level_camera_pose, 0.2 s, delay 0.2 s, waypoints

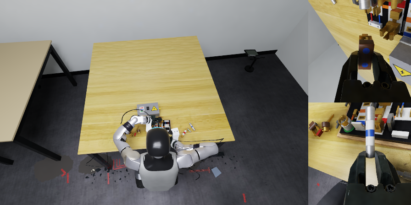R 65 1115 412, -51 56 66, 86 37 35, 12. L 29 1062 521, 69 64 35, -72 64 25, 19. Camera 1181, -1 85 53, 100 1 0
R516779353449556566586537535012 L507765380569564535428564525019

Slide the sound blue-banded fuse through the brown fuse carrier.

R514778357451547574585543529000 L507765380569564534428564525006
